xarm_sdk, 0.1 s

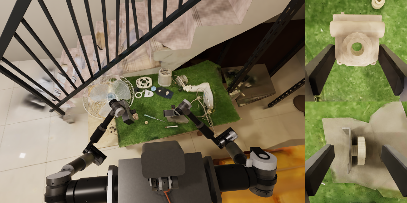R 471 -145 66, 37 -1 -93, -1 -100 1, 45. L 452 150 104, 7 -25 -96, -97 -26 -1, 39. Camera -5 19 1209, 46 -2 -89, -8 -100 -2
right.set_servo_cartesian([471.5, -145.2, 66.4, 179.6, -22.0, -0.6])
right.set_gripper_position(463)
left.set_servo_cartesian([451.9, 150.0, 104.0, -179.6, -15.3, -75.3])
left.set_gripper_position(406)

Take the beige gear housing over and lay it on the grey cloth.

right.set_servo_cartesian([471.4, -145.3, 71.2, 179.9, -22.2, -0.3])
right.set_gripper_position(460)
left.set_servo_cartesian([454.4, 139.0, 112.8, -179.7, -15.3, -80.7])
left.set_gripper_position(333)
